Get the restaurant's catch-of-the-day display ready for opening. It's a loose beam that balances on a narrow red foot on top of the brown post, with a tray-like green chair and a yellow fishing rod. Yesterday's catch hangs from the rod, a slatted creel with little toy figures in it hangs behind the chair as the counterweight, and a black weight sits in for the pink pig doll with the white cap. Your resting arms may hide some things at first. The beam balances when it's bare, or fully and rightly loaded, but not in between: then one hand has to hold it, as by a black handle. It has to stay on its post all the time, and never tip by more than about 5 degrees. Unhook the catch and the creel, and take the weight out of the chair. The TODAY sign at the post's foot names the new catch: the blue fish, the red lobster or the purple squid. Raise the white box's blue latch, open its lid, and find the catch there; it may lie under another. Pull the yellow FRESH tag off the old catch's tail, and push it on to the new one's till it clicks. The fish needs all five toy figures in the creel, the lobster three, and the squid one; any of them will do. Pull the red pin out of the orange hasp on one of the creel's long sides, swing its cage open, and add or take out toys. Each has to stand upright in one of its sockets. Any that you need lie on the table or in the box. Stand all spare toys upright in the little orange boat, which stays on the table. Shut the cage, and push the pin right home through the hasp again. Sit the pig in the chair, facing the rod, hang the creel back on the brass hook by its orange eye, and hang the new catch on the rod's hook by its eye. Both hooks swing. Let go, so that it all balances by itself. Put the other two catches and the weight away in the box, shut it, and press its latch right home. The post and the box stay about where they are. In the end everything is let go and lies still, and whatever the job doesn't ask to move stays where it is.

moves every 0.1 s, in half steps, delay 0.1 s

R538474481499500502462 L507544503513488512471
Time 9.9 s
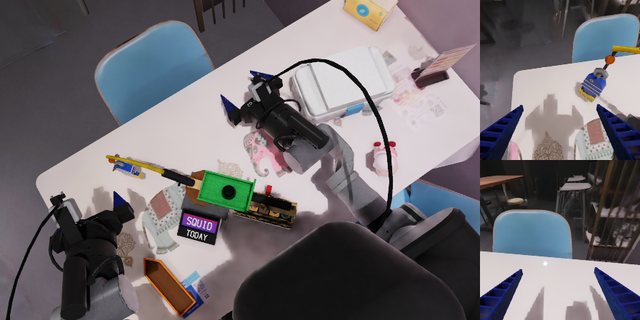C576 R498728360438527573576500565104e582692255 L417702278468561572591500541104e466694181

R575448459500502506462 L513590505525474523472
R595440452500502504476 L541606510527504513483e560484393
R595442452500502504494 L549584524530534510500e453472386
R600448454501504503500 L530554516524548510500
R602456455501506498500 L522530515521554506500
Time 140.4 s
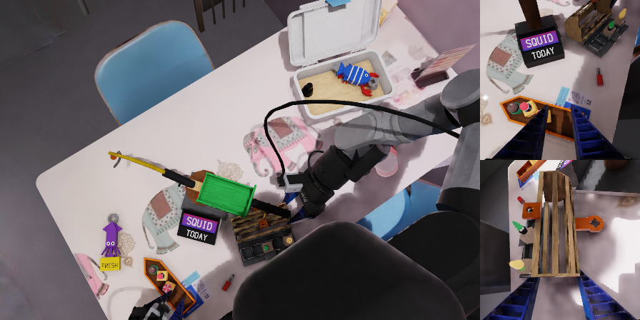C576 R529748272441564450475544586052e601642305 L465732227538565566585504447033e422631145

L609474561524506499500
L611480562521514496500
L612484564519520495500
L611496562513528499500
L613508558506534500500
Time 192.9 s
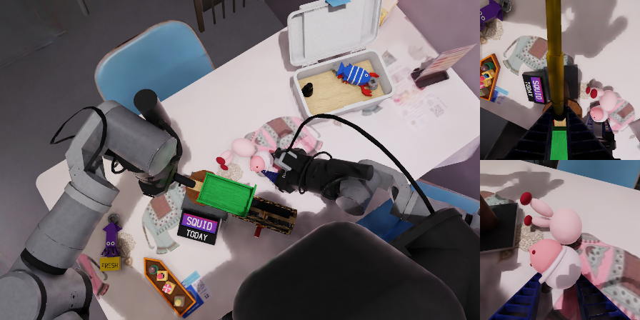C576 R516749309426558534542501591044e616677252 L462703291500600500533500594018e430635235

R496468499478514480500
R494468500480514481500
R488468502480512481500
R488468504478512478500
R487468506480512479500
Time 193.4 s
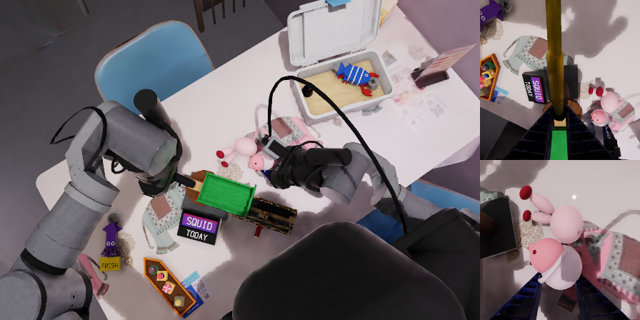C576 R517745308444579526554510584043e606683253 L462703291500600500533500594018e430635235

R487470506480512481500
R487472506478512478500
R486474507478512478500
R484476507478512478500
R484478507477514478500
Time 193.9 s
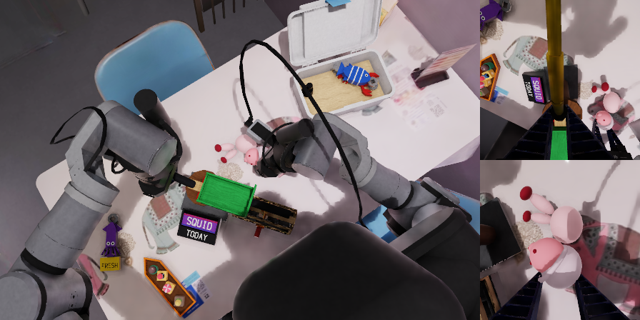C576 R515738309465593514566513574043e590686269 L462703291500600500533500594018e430635235

R484480509477514478500e438472581
R485482511476512480500e444462581
R490484513477512476500
R488484513477514476500
R483486510477512478504e447436574
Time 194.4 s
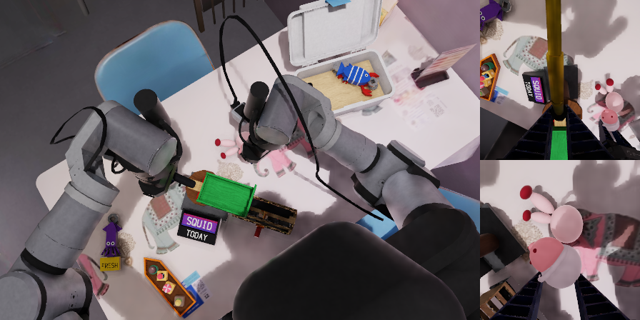C576 R512734311485599496577514562043e573679287 L462703291500600500533500594018e430635235

R489488517477512476500
R491490516482512480500
R492492510485510483500
R493494506484508485500
R494496504489506489500
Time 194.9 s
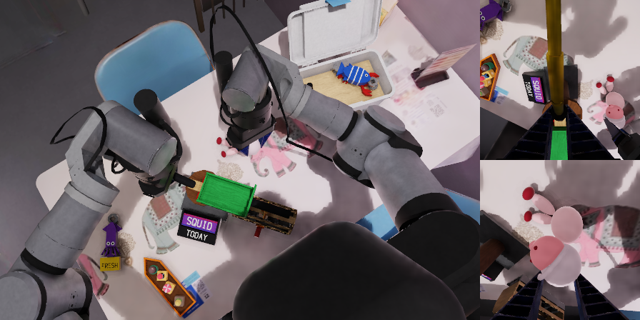C576 R509731314501598480585510552042e561667299 L462703291500600500533500594018e430635235

R497500501495502496500
R499500497498500499504e501488509
Re503490508
hold
hold
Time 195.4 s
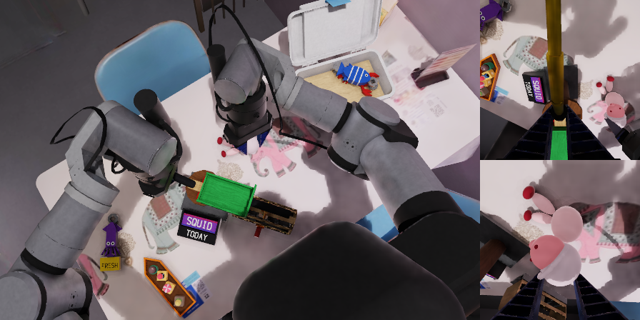C576 R508730314504597476586509550041e557663302 L462703291500600500533500594018e430635235

hold
hold
hold
R500502500500500500504
R499500502500500500504
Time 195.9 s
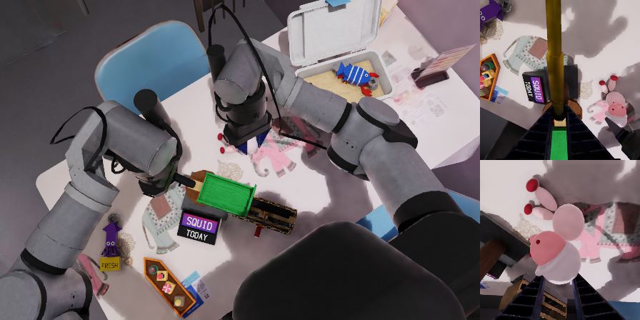C576 R508730314504597476586509550037e557663302 L462703291500600500533500594018e430635235

hold
hold
hold
hold
hold
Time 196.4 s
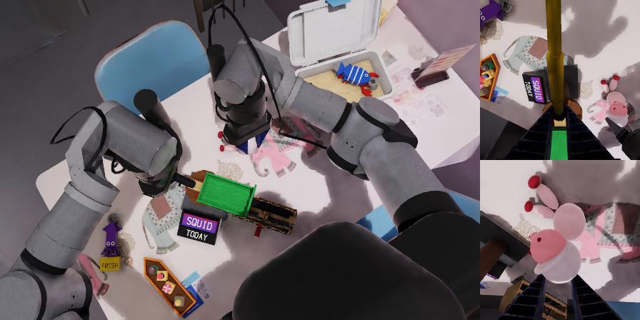C576 R508730314504597476586509550033e557663302 L462703291500600500533500594018e430635235

R502500501500500500540
R500500500500500500540
R501500498500500500539
R501500498500500500520
R501500498500500500508
